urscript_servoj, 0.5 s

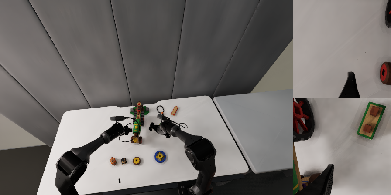R joints 21 104 -62 -2 32 49, 376 -151 109, 36 10 -93, -40 -88 -25, 98. L joints -38 104 -76 32 49 -55, 380 100 156, 45 7 -89, 0 -100 -8, 45. Camera -75 -47 1007, 65 -4 -76, -9 -100 -3
servoj([0.3668, 1.8169, -1.0772, -0.0421, 0.5591, 0.8535]) # right
rq_move(4) # right
servoj([-0.6605, 1.8096, -1.3243, 0.5618, 0.8471, -0.9626]) # left
rq_move(140) # left

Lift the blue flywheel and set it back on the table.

servoj([0.4446, 1.6207, -0.5090, 0.3527, -0.0034, -0.0048]) # right
rq_move(2) # right
servoj([-0.6635, 1.8318, -1.3185, 0.5899, 0.8364, -0.9869]) # left
rq_move(139) # left
